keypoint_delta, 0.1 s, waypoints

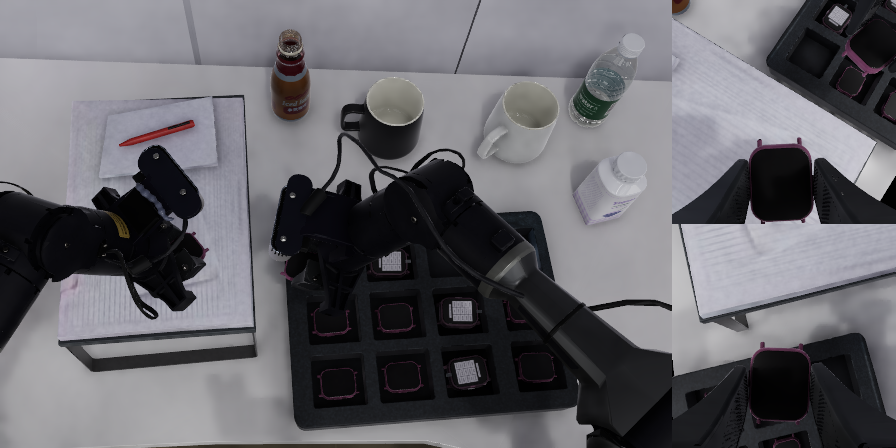R 9 745 288, -46 89 5, 15 2 99, 38. L -124 717 288, 37 88 30, 63 0 -78, 38. Camera 933, 5 91 41, 100 -6 0

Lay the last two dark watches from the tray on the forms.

R458477482490495526493492504 L460497475492494533494494507
